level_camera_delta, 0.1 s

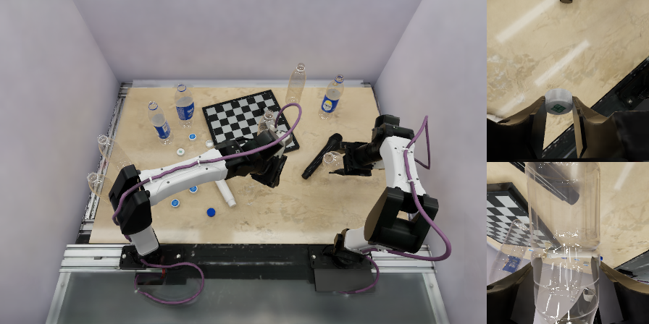R 287 813 431, -32 92 22, 4 25 -97, 55. L 86 796 368, 51 81 30, 77 -28 -58, 29. Camera 968, -1 88 47, 100 1 0

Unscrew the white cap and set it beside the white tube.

R474504440478499548460 L460578456477505542471
